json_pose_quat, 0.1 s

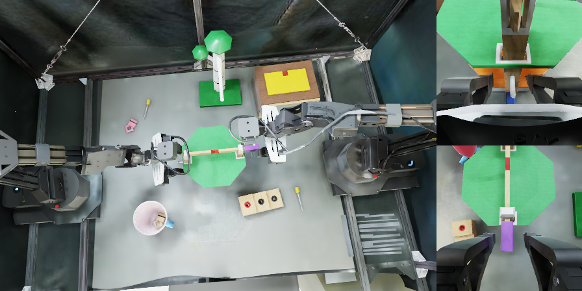R 47 -119 199, -1 48 -88, 100 1 -1, 37. L 47 79 100, 0 -79 -61, -100 0 1, 43. Camera -184 -12 1019, 28 -1 -96, -9 -100 -1
{"right": {"position": [0.047, -0.119, 0.199], "rotation": [0.180, -0.683, -0.687, -0.171], "gripper": 0.037}, "left": {"position": [0.047, 0.079, 0.100], "rotation": [0.314, 0.638, -0.632, 0.309], "gripper": 0.043}}

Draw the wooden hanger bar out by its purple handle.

{"right": {"position": [0.045, -0.118, 0.196], "rotation": [0.180, -0.681, -0.689, -0.168], "gripper": 0.038}, "left": {"position": [0.044, 0.072, 0.097], "rotation": [0.316, 0.634, -0.633, 0.311], "gripper": 0.044}}
